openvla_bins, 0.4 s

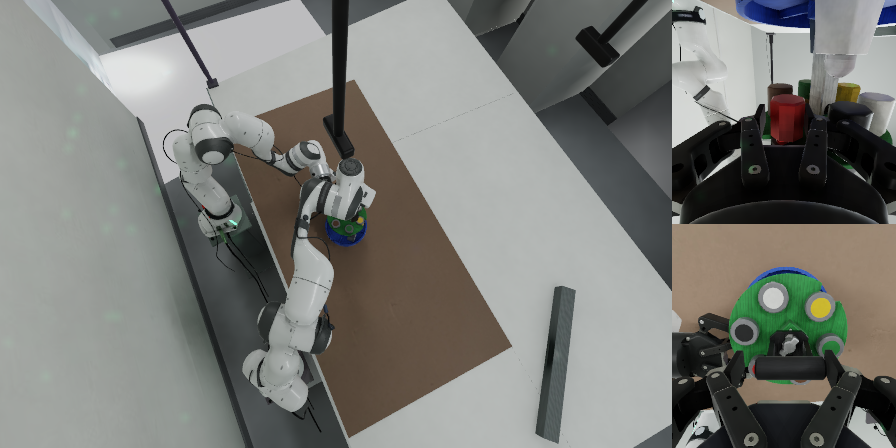R 47 -60 1226, 1 31 95, 33 90 -29, 80. L -13 -45 1326, 29 92 -27, 96 -28 10, 44. Camera 1453, 0 -31 -95

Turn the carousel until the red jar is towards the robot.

128 128 128 128 128 128 234 128 128 128 128 128 128 127
